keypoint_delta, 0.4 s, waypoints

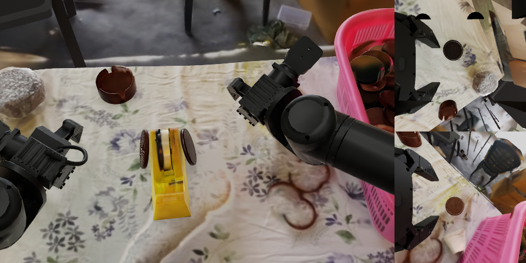R 132 731 507, 3 88 47, 74 29 -60, 108. L -281 732 385, -15 92 36, 50 -24 83, 108. Camera 775, 0 85 53, 100 0 0

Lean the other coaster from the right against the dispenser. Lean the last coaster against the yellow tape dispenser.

R533529517533486520568427574 L462526472461485518405439541
